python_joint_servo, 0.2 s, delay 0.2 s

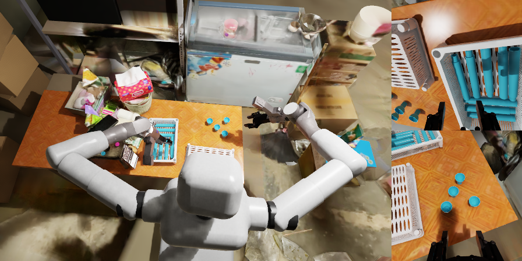R joints 105 53 -132 -77 67 3 46, 510 -217 181, 20 63 -75, 95 -31 0, 45. L joints -100 64 123 -109 43 -38 -32, 378 210 115, 16 -27 -95, 13 96 -25, 50. Camera -125 30 1257, 46 2 -89, 7 -100 1
right.servo_j([1.828, 0.933, -2.300, -1.350, 1.172, 0.052, 0.810])
right.gripper.move(0.045)
left.servo_j([-1.745, 1.117, 2.143, -1.906, 0.743, -0.668, -0.550])
left.gripper.move(0.050)

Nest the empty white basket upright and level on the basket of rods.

left.servo_j([-1.742, 1.261, 2.129, -1.960, 0.958, -0.692, -0.310])
